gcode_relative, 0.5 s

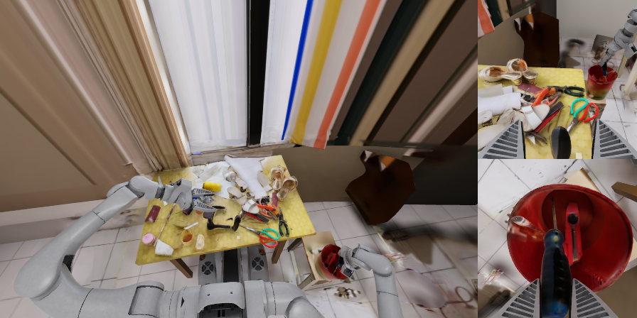R 205 -652 -25, 26 -25 -93, 66 75 -2, 34. L 401 58 339, 10 -80 -59, -99 -14 2, 80. Camera -77 -61 1121, 69 -3 -72, -6 -100 -3

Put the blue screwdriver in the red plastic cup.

T1 G91 G1 X6.2 Y6.1 Z-18.0 A0.2 B-0.5 C1.1 S17.2
T2 G91 G1 X0.0 Y0.0 Z0.0 A0.0 B0.0 C0.0 S82.1
